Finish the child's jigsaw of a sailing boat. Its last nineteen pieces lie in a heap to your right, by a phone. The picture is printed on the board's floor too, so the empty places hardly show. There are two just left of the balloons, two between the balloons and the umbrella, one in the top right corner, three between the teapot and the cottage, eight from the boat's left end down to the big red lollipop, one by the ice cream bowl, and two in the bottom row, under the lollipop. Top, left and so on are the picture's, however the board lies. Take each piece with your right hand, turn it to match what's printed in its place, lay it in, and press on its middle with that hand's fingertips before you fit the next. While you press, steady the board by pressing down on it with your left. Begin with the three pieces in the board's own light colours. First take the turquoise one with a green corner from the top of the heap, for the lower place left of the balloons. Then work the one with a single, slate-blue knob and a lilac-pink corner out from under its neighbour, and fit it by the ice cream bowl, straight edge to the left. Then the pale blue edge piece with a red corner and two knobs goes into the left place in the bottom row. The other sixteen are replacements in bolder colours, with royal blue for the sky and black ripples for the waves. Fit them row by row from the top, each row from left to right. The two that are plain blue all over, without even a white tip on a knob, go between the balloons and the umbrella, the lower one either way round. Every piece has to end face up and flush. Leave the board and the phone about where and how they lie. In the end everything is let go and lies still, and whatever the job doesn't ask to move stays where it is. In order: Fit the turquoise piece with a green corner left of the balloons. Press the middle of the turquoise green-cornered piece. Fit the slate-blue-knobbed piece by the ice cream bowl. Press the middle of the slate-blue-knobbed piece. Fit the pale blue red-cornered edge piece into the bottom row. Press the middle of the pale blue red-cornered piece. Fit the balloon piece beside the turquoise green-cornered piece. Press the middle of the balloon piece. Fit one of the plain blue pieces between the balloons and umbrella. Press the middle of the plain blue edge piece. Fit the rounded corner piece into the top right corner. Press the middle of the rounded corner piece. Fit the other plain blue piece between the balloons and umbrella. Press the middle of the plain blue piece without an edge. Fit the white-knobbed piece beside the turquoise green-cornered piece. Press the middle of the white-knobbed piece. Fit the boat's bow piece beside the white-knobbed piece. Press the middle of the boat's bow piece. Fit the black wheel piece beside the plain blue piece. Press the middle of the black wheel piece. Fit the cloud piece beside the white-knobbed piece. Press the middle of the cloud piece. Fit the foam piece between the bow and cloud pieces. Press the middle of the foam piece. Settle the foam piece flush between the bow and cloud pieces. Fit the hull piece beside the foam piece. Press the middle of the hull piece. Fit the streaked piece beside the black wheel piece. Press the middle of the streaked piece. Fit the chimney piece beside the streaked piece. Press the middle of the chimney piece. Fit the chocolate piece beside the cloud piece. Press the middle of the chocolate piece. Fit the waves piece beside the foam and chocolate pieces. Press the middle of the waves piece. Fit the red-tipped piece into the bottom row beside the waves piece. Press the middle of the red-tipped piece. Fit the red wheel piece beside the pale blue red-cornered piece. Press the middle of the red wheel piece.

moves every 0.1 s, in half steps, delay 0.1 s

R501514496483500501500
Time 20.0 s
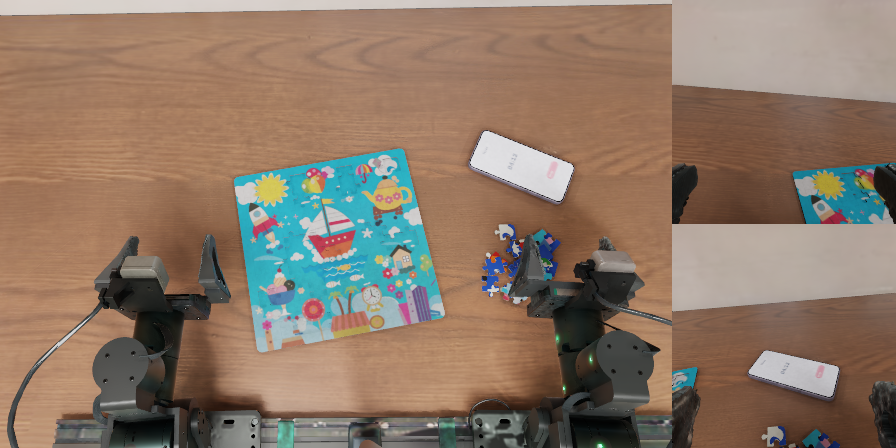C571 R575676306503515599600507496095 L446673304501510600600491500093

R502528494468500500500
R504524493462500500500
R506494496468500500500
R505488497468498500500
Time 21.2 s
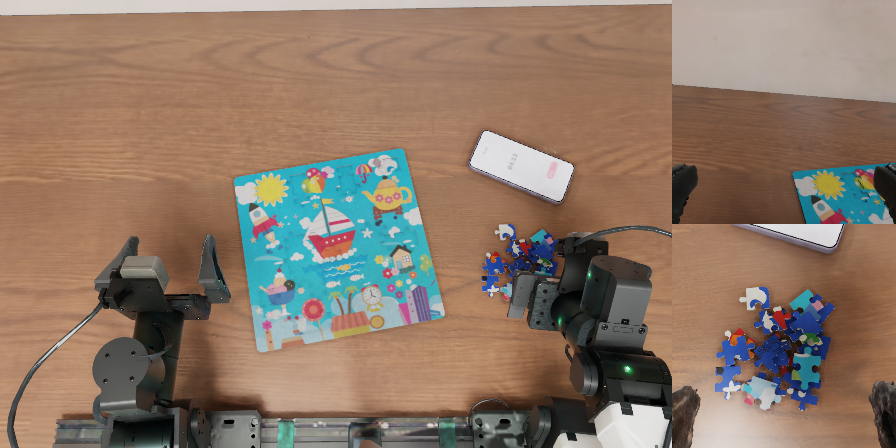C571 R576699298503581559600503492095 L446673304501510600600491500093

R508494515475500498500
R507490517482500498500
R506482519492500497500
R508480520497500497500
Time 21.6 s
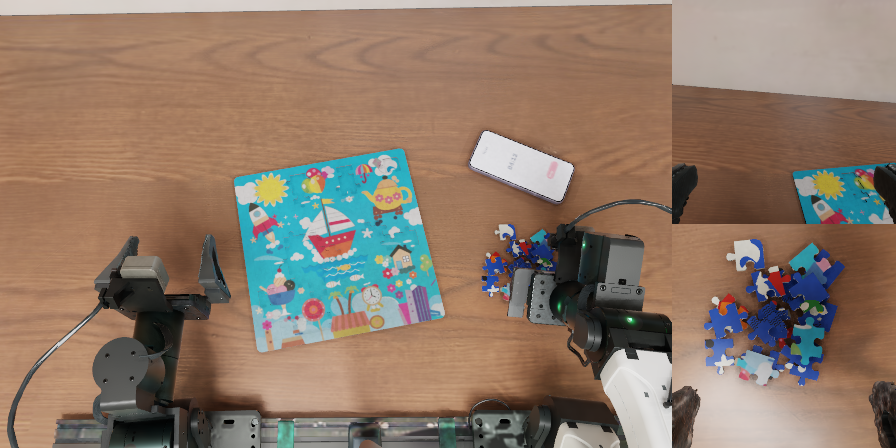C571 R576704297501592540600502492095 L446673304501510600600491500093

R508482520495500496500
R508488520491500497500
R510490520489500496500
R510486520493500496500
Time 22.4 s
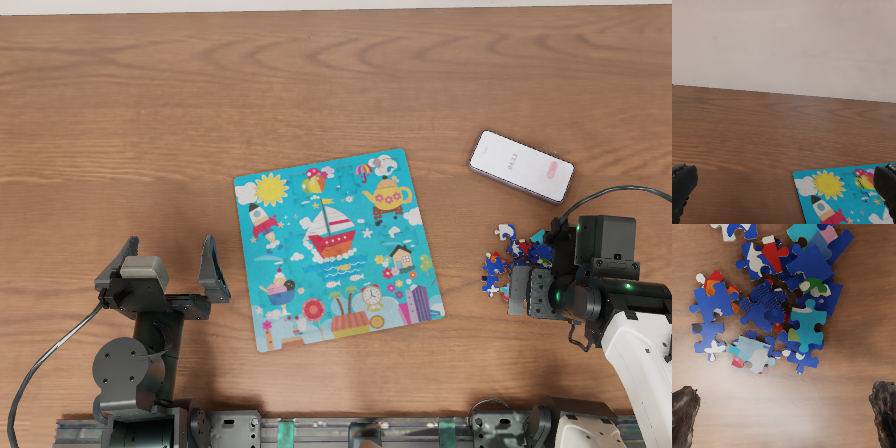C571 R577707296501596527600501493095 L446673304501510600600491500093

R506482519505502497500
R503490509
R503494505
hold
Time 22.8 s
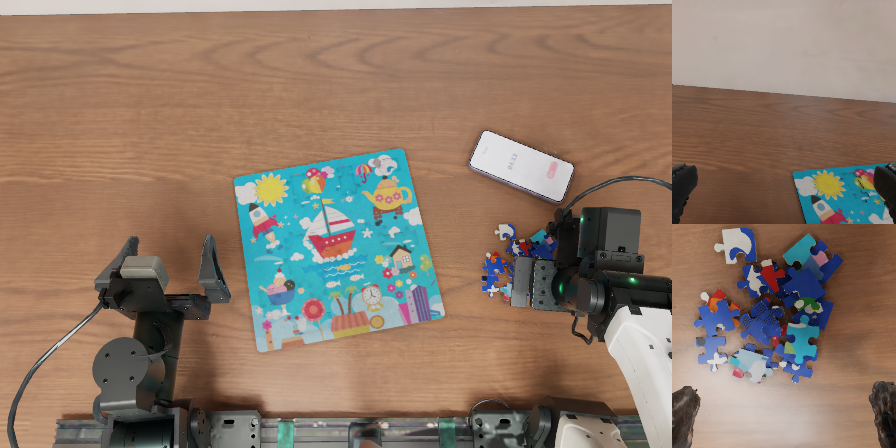C571 R577704298502596529600500493095 L446673304501510600600491500093

hold
hold
R499498502500516500460 L503508509491494491460
R501496504497532501460 L504516518480486483460
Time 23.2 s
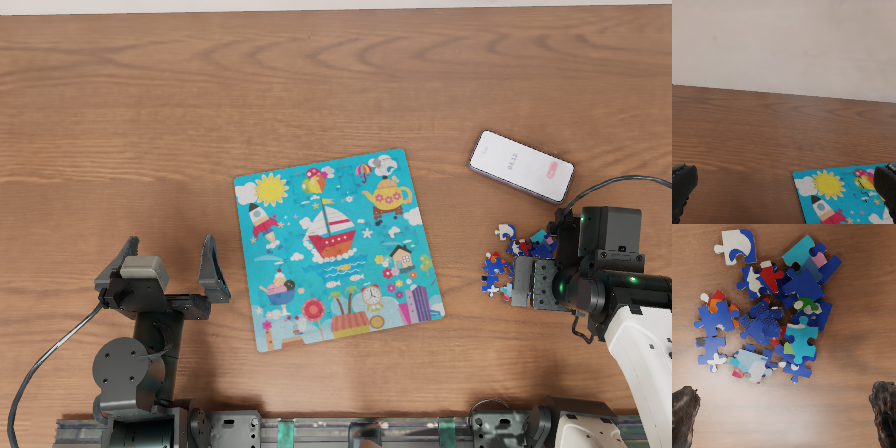C571 R578704298503596529600500492084 L446673304501511599600491500083

R501498509497548501460 L503514524475480475460
R500500513497554501478 L492494525478470472460
R501506511497558501489 L487476527484466472460
R503510509497560501500 L488476530485466470476
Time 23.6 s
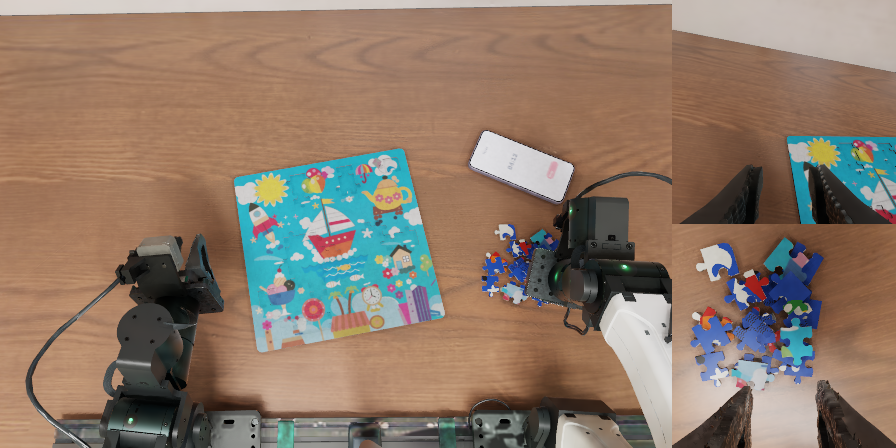C571 R578704300508596526596499473034 L449682308498532595598482508014

R502512507498560499500 L491478533485466470495
R502512507498560499500 L495480534485466468500
R503512505498560499500 L498484533484468467500
R503514505500560500500 L499486534484468467500
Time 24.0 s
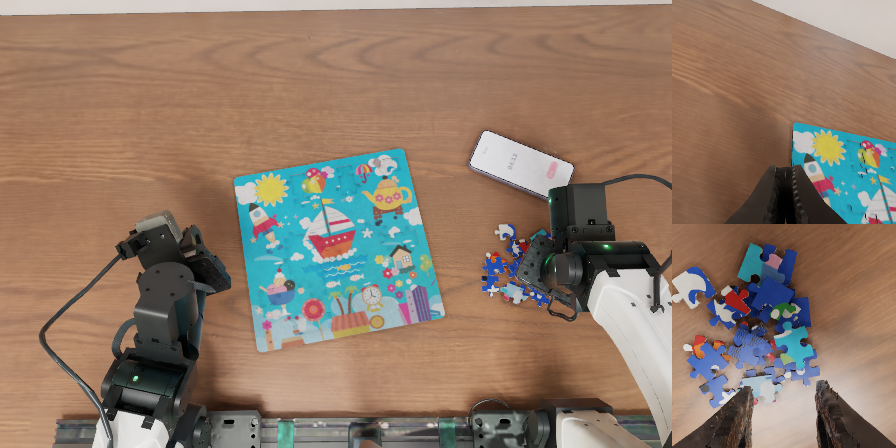C571 R578706301515597520585497447034 L449685312490549587593473526000

R503514505500560500500 L503484535484470467500
R501516503499560502500 L508484539484472467500
R501516503499560502500 L510484539484472467500
R499516502500560500500 L511484542486472466500
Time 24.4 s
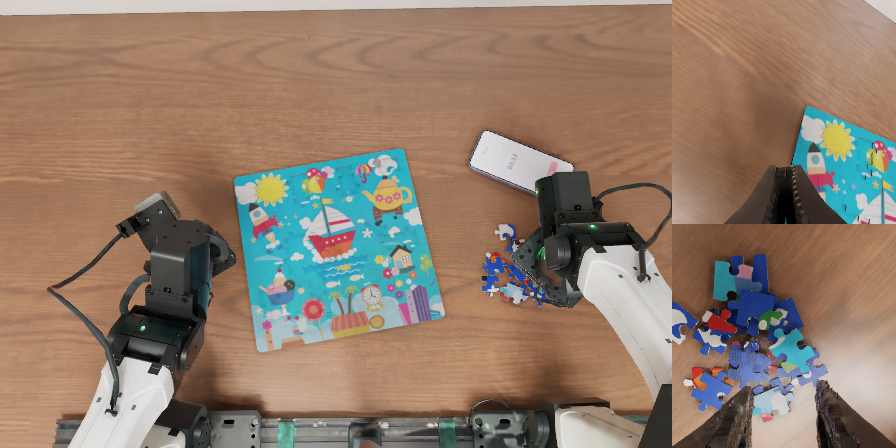C571 R578708302519597513566497425034 L449689315486566574584468544000

R497516501500558500500 L513488542486472466500
R497516501500558500500 L514490540484474465500
R500516500500558500500 L511492542482472465500
R498516499500558500500 L511492544482472465500
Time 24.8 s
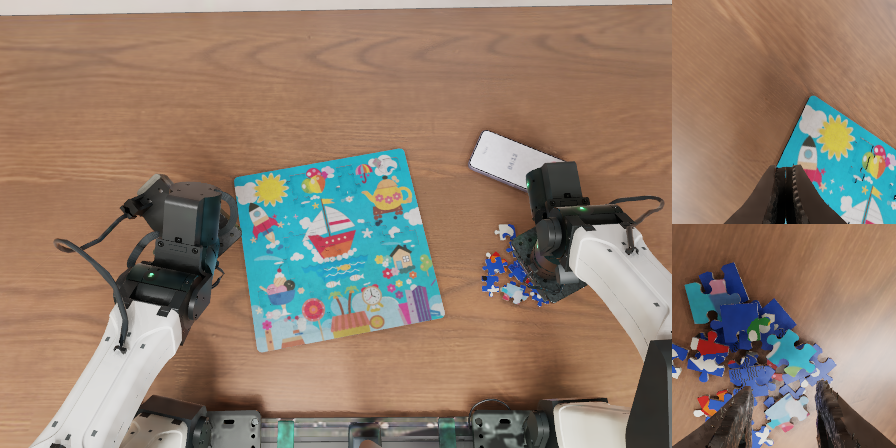C571 R578711303521598505543496410034 L451692319487579561572465560000

R498516499502558501500 L513494544482474466500
R499516497501558503500 L513496544482474466500
R499516497501558503500 L515500545482474466500
R497518497499558504500 L515506545482474466500
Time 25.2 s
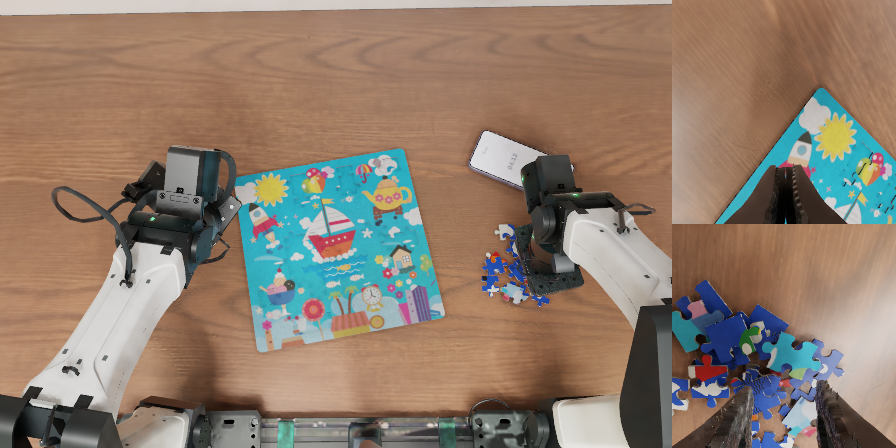C571 R578713303521598499517495402034 L452696323493589545558467574000

R497514495499560504500 L513512542482474466500
R497512495500560506500 L513514542481476468500
R497514495501544504500 L513514542479476468500
R497518495501528503500 L515514543479476468500
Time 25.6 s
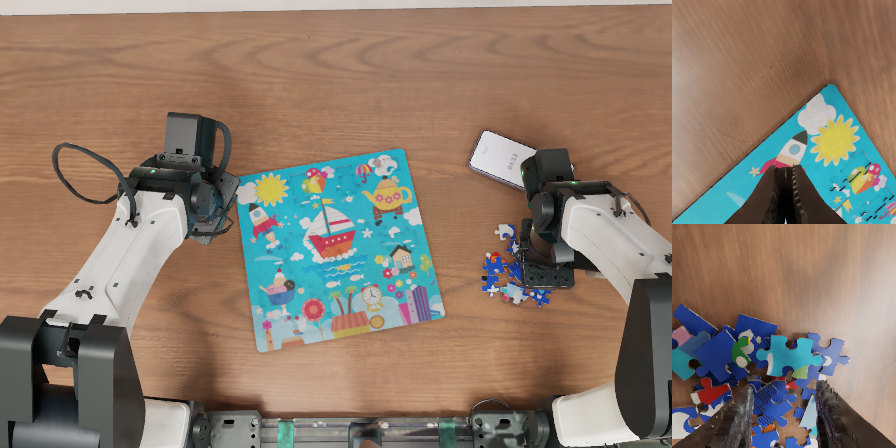C571 R578714303519598494490495401034 L453701327501595530544473586000

R496518492499516502500 L515514543481476468500
R498516493497510501500 L515516543480476470500
R499514491497506501500 L515516543478474470500
R498512493 L513518542478474470500
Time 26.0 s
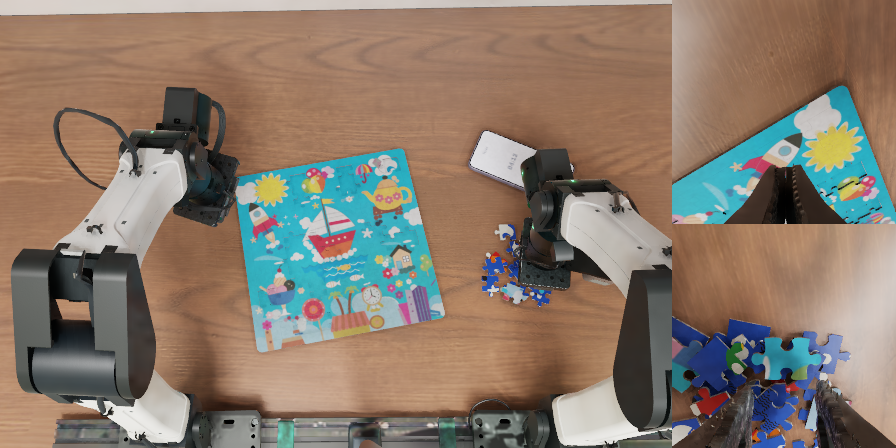C571 R578716303518598492483495402034 L455707332512598515530482594000

R498510493 L513516542480476470500
R498510493 L513512538484478473500
R498510493 L511508535487482477500
R499510491 L508500528493486483500
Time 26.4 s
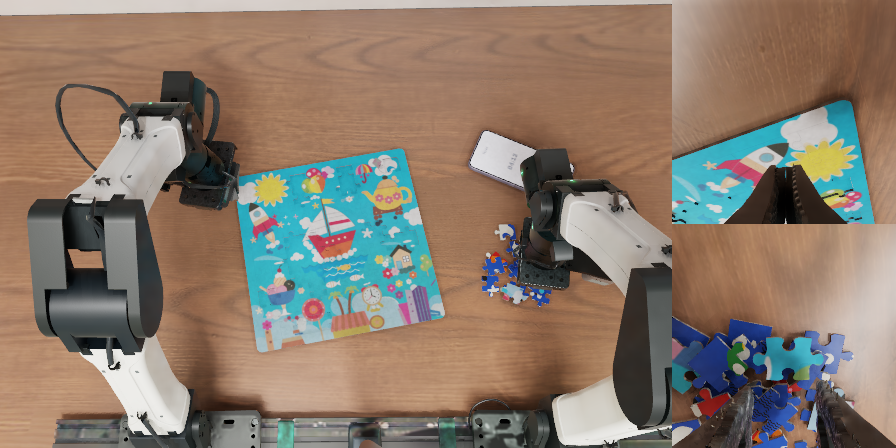C571 R578716303518598492482495402034 L457711336523597503518492598000

R499508489 L504498527496488486500
R499506489 L504498525494488487500
R501506490 L504502527492488487500
R501504492 L502506526492488487500
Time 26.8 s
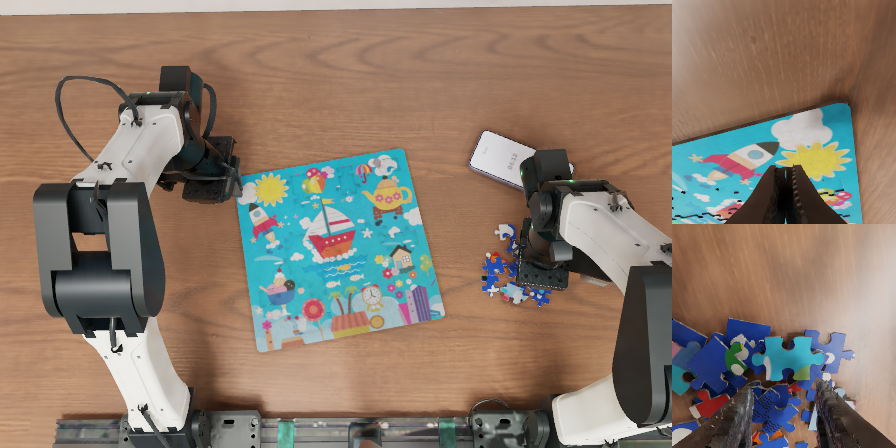C571 R577717303518598492481495402034 L458713337530596499513497599000

R500502494 L502506526492488487500
R501502496 L501500523497490491500
L500496519500492494500
L499492516501494496500
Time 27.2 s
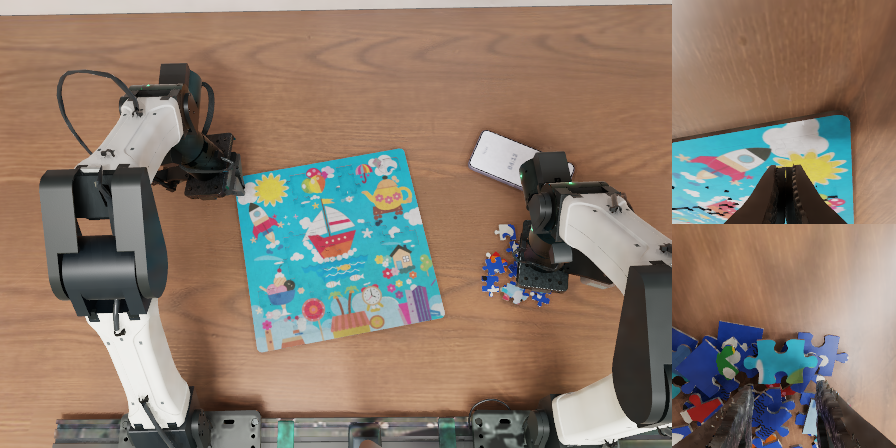C571 R577717302518598491481494402034 L458715339534594495509502600000

L497492516
L497492516
L497494516
L496496511
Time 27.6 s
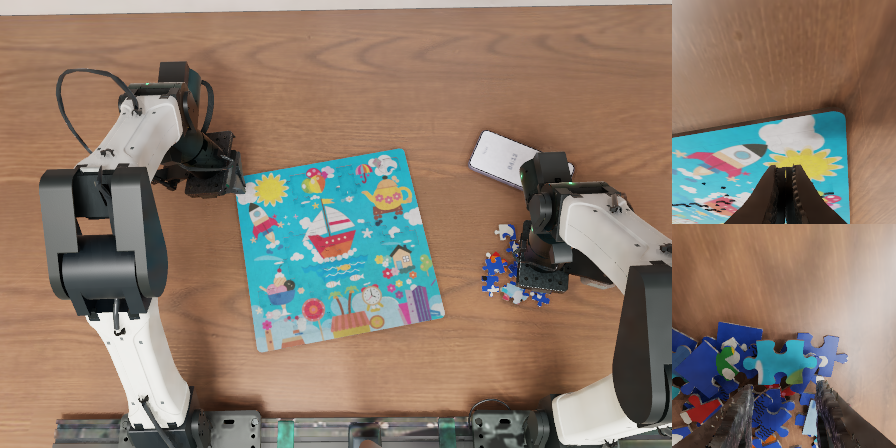C571 R577717302518598491481494402034 L458714340535594496508501600000

L498498506
hold
hold
hold
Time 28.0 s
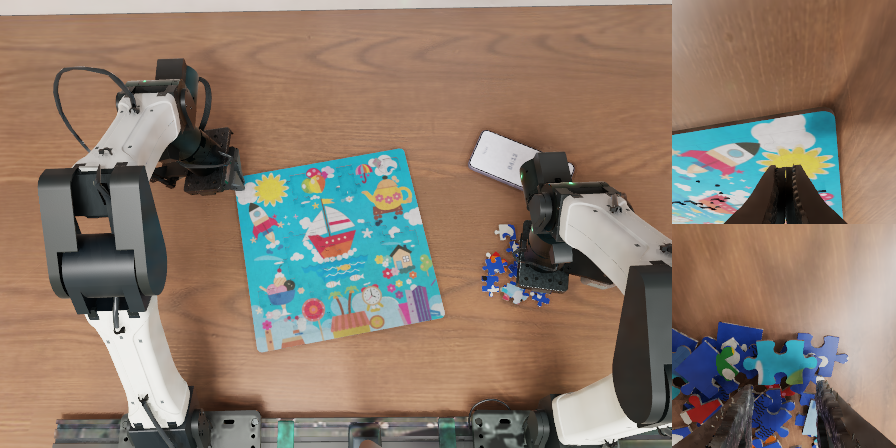C571 R578717302518598491481494402034 L458714341536593497507501600000

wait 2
R502504501
R502508501
R504510501502500501500
R504512499
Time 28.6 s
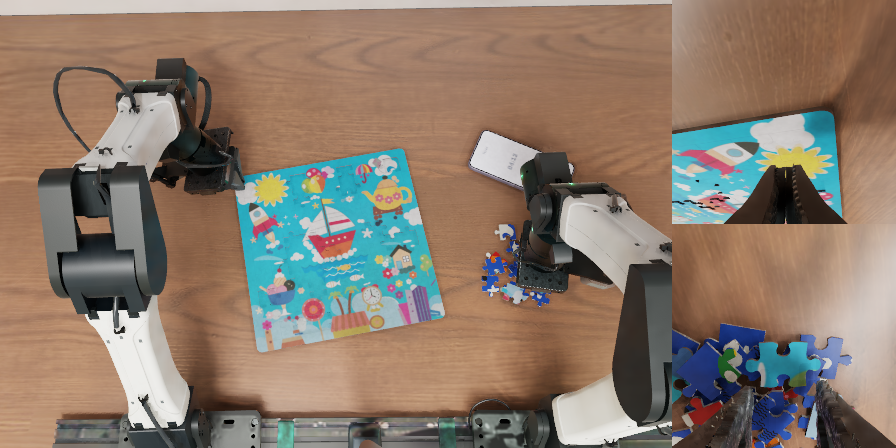C571 R578718302518598492480495402034 L458714341536593497507501600000

R503514499
R501514498
R501510498
R501504498
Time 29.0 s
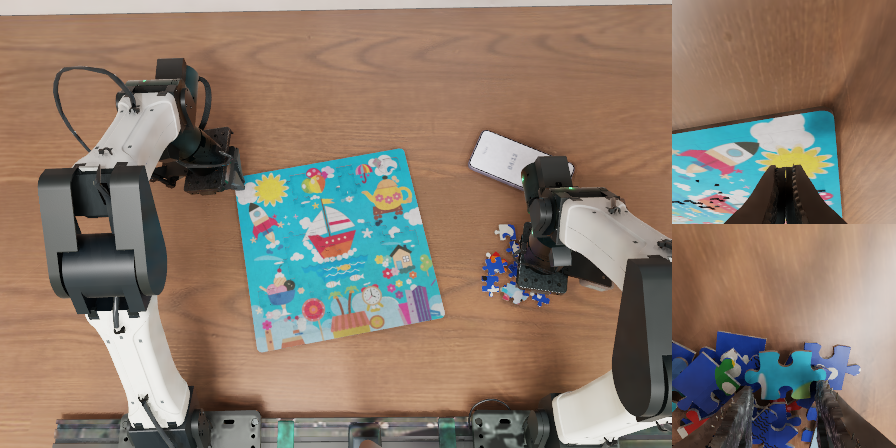C571 R578720302517598492480496402034 L458714341536593497507501600000

hold
hold
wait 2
R500500500499500502487
R500500500499500502487
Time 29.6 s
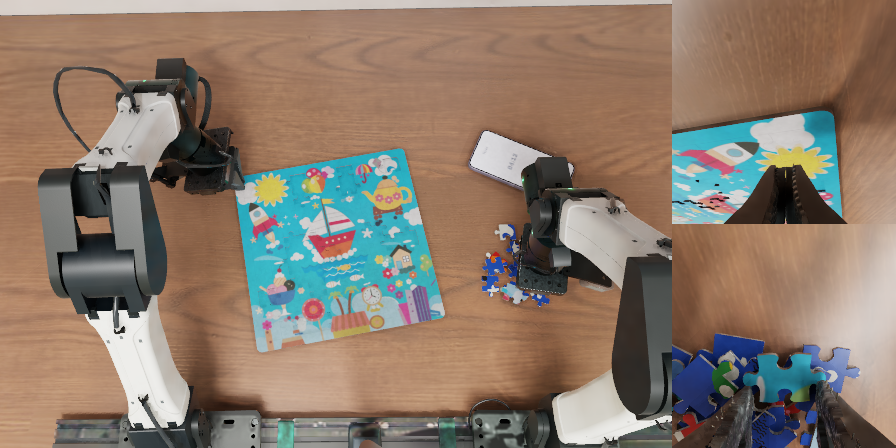C571 R578720302517598492480495402030 L458714341536593497507501600000

R497500501500500500494
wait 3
R498492506504500501506
R498482512508500501500
R498470518515500501500
R497456527521500501500
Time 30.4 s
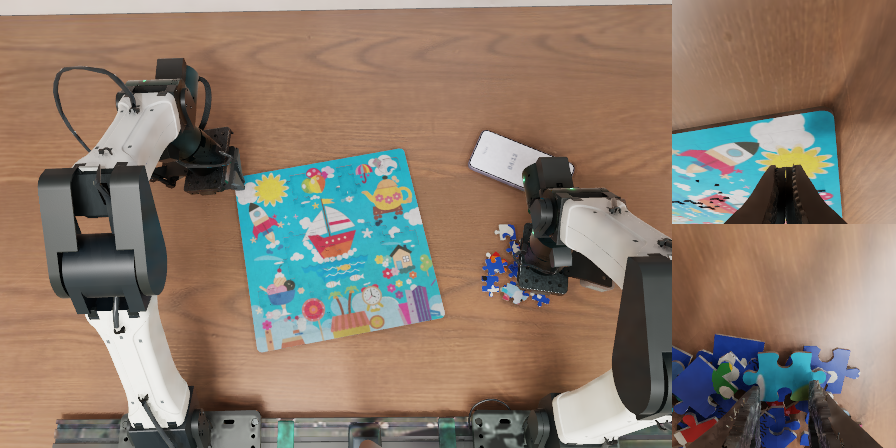C571 R578720302517598492480496402025 L458714341536593497507501600000

R498458525521500501500
R498470518515500501500
R498482512508500501500
R499484510506500500500
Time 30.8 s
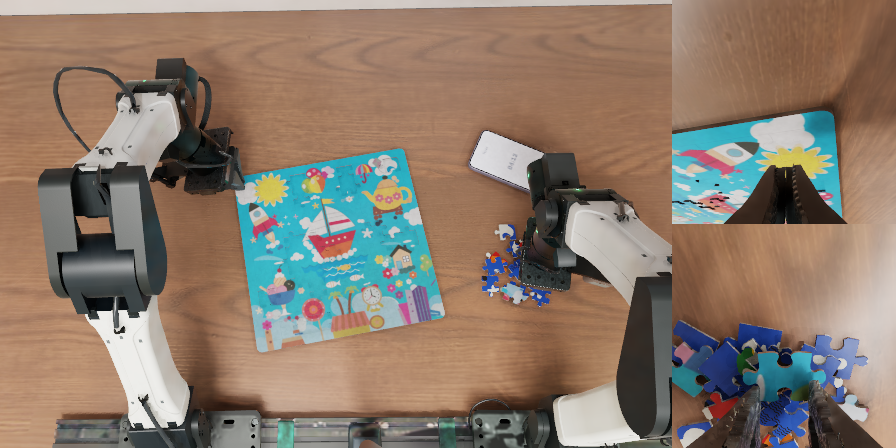C571 R578717304517599498480501402025 L458714341536593497507501600000

R499484510506500500500
R499484510508500501500
R499486510508500501500
R499488508
R499496504
